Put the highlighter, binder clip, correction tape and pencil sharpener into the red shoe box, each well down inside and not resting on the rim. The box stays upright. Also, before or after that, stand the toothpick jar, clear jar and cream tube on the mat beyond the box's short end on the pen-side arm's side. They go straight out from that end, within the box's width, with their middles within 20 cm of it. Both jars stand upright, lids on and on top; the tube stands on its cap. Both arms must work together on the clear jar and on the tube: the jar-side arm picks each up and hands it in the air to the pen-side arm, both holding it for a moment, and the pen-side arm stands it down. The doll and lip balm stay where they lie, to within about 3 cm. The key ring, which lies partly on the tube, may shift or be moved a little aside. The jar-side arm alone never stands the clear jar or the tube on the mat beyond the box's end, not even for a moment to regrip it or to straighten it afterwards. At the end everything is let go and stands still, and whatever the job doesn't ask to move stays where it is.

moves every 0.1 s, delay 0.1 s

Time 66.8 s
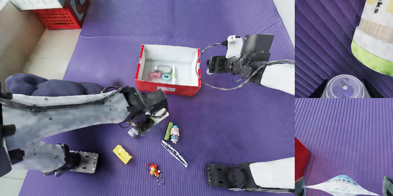C566 R575616346490571570599500513086 L489638278501600496576497435037

R495431461516486493500 L495446496479489495490
R486422455529479488500 L521431503474480485490
R476427452536474484500 L536427503469475480490
R464452444535471482500 L546431501466473479490
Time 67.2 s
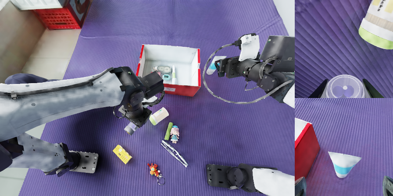C566 R575600333487559580597490523086 L490625282507598481582484445037

R457465443535471482500 L550439500463472481490
R452473441533470482500 L554444501461472481490
R448476439532469482500 L557443505461472480490
R451477439531469482500 L561443514463472478490
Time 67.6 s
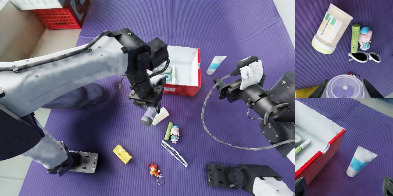C566 R565594313473537589585466540086 L506608287533586461586455475037

R455481438529470482500 L565443521464473476490
R463480444527476483500 L565449529465474476490
R468480450524482485500 L565453536465475475490
R473481464516489490500 L558462536468478478490
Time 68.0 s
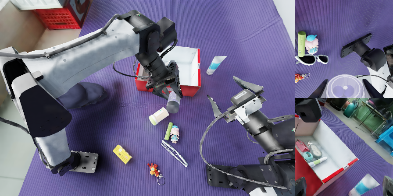C566 R553586294454512588566439543086 L525597296560564451577437512037

R479485475508494494500 L552467534471481480490
R486493487502497497500 L538471522480488486490
R493493493502498499500 L527473513489494490490
R498489496503499500500 L516475507495498493490
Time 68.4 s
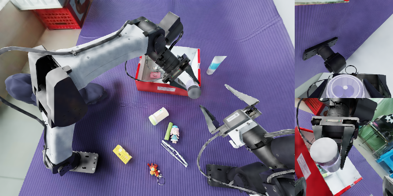C566 R544583286444507582557431545086 L538595305575545452565436541037

R499488496504499501500 L510477502497500493490
R499488496504499501500 L505481501497501494490
R499488496504499500500 L504484500497501494490
R499488496504499500500 L503484500497501494490
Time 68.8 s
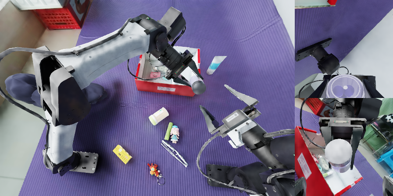C566 R544584286444507582557431545086 L541593307577544454563435543037

R499488496504499501500 L503485499497501494490
R499488496504499501500 L503484499497502494490
R499488496504499501500 L503485499497502494490
R499488496504499501500 L502485498497502495490
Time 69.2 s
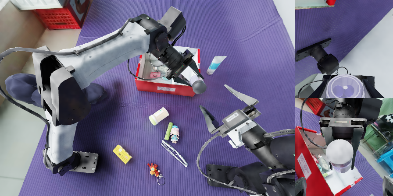C566 R544584286444507582557431545086 L541593307577544454563435543037

R499488496504499501500 L502485498497502495490
R499489496504499500500 L502484498497502494490
R499490497503499500500 L503484499497502494490
R499492498 L503485499497502494490
R499494498 L503485499497502494490
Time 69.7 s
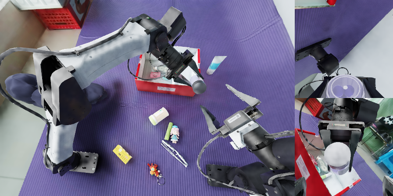C566 R544582286444505582558431543086 L541593307577544453563436543037

R499495498 L502485498497502494490
R499496498 L502484498498502494490
R499496498 L502484498498502494490
R499496498 L502484498498502494490
R499496498 L502484498498502494490
R499496498 L502484498498502494490
R500497499 L502485499498501495490
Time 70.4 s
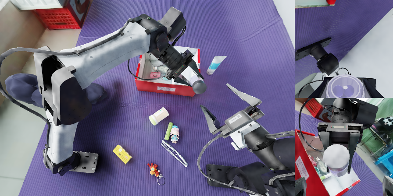C566 R544581285443504582558430543086 L541593307577543453563435544037

L502487499499501496490
L502491500
L501493500
L501495500
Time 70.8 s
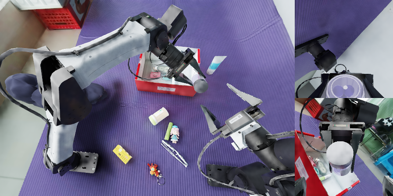C566 R544581285443504582558430543086 L542590306578540452561434543037

L500497500
L500497500
R499502499 L500497500
R499502500 L500497500
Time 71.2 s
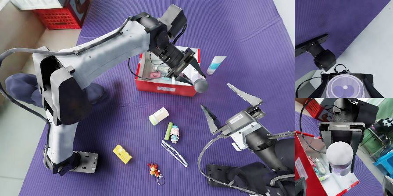C566 R544580285443504582557430543086 L542590306578540451561434543037

L500497500
L501497500
L501497500
R497489510506503503500 L500497500
R494476519512505506500 L500497501
R487481528510504505500 L500497501
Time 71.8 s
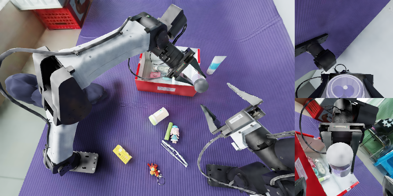C566 R543579286443502582557430542086 L542590306578540451561434543037

R485489532507503504500 L501497500
R488495526504503503500 L501497500
R490493519504502503500 L500497500
R492487514505502504500 L500497501
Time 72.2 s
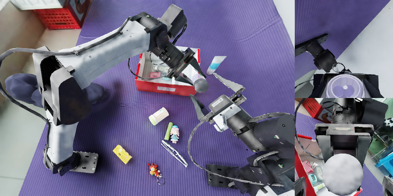C566 R537582295443505582557430543086 L542590306578540451561434543037

R493484514505502504500 L500497501
R495491508503501502500 L500497500
R498501502500500501500 L501497500
R500503499499500500460 L501498500
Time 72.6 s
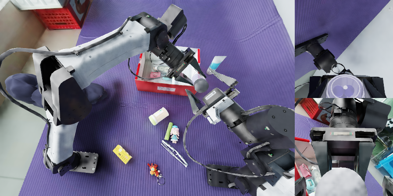C566 R535582299443504582557430543086 L542590306578540451561434543037

R500502498500500501460 L500497500
R500502499499500501460 L500497501
R500503499499500500460 L500497501
R500503499499500500462 L500498500
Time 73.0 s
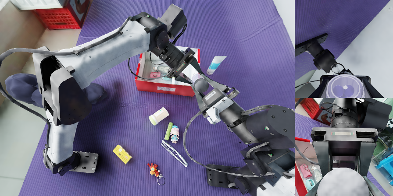C566 R535582299443504582557430543038 L542590306578540451561434544037

R501502500499501501464
R501502499499501501464 L500498500
R501502500499501501464
R501502500
R501502500
R501502500
R501502500
R501502500
R501502500
R501502500
R501502500
R501502500 L500498500
R501502500 L501498500
R501502500 L501498500
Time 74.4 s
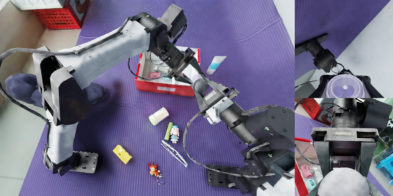C566 R535582298443504582557430543037 L542590306578540451561434544037

R501502500 L501498501
R501502500 L501498501
R502502500 L501498501
R502502501 L501498501
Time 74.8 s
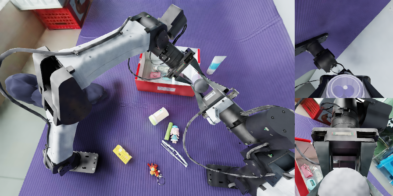C566 R534582298443504582557431543037 L541590306578540451561434544037

R501502501 L501498501
R501501501 L501497501
R501501501 L501497501
R501502501 L501497501
R501501501 L501497501
R501501501 L501498501
R501501501 L501497501
R501502501 L501498501
R501502501 L501498500
L501498500
R501501501 L501498501
R501502501 L501498501
L501497501
L501498501
L501498501
L501498500
L501498500500500499530
L501498501500500499530
L501498501500500499527
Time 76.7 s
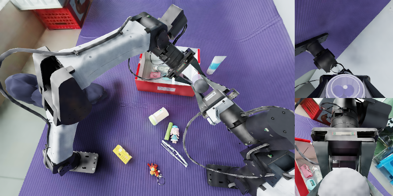C566 R535582298443503582558431543037 L542590306578539451561434544052

R498497499
R497497499
R497497499 L500503501
R498497499 L500503501
R502507488497496498490 L485502502501501503500
R505519476492494497490 L470501504501502506500
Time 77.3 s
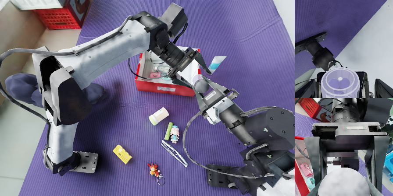C566 R535583298444504583559432543037 L542588306578538450560433543065

R515518474491495501490 L449498513511503511500
R521515479490497505490 L434497521521503514500
R536516503486506511490 L428501519534502517500
R545519521483511516490 L427506512542501520500
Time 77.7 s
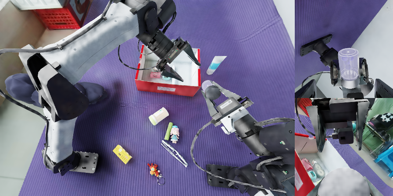C566 R544583293447503585564435542037 L530584311576547456563431535065

R553529537477517519490 L425500499547502521500
R554533545476520521490 L425491496550503520500
R551538547473521521490 L425493498550503521500
R551532550474522521490 L423500504548502522500
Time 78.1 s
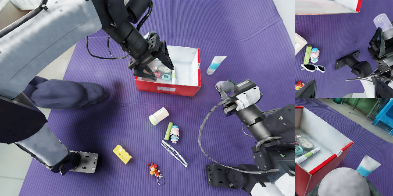C566 R563598305469524592584461538037 L509581309566573479575434507065

R550522555477523520490 L422505508546501524500
R549522557478524519490 L420505510546501524500
R542520557484520516490 L420499511546501524500
R537521554488516513490 L421494511547501524500
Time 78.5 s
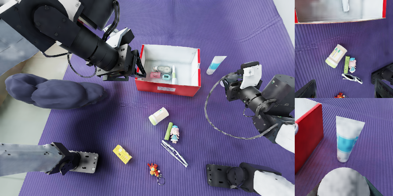C566 R579611323486548587597489522037 L487580305551585511585451480065

R523523536494508508490 L423491510546502524500
R510523521499502503490 L424491509545502524500
R501517509 L428493506540503521500
R499512506503497500490 L433495503536503519500
